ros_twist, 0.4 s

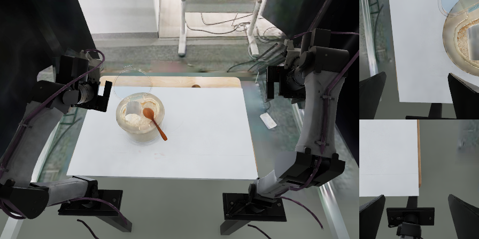R 271 -354 317, 47 1 -88, -2 -100 -2, 87. L 274 287 282, 69 8 -72, -10 -97 -21, 87. Camera -199 -39 883, 56 2 -83, 3 -100 -1

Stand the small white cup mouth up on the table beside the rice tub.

right_twist: {linear: {x: 0.000, y: 0.000, z: 0.000}, angular: {x: 0.00, y: 0.00, z: 0.00}}
right_gripper: {position: 0.087}
left_twist: {linear: {x: -0.011, y: -0.115, z: -0.045}, angular: {x: 0.02, y: -0.65, z: -0.04}}
left_gripper: {position: 0.087}
